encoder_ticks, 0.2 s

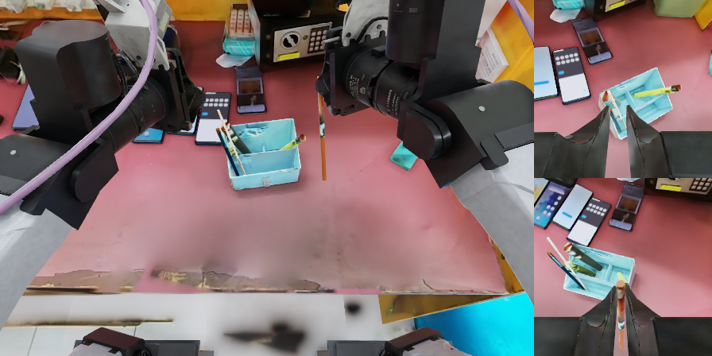R joints 19 77 81 -31 -7 1, 372 -83 314, 80 39 -45, 41 -91 -6, 7. L joints -14 68 66 -19 9 -7, 364 107 297, 85 -38 -36, -34 -92 18, 15. Camera 31 -1 667, 46 0 -89, 0 -100 0
2259,2919,2969,1690,1967,2055,7,1889,2825,2802,1830,2154,1966,15

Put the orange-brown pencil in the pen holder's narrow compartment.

2275,2912,2966,1705,1981,2077,0,1889,2826,2802,1830,2154,1966,15
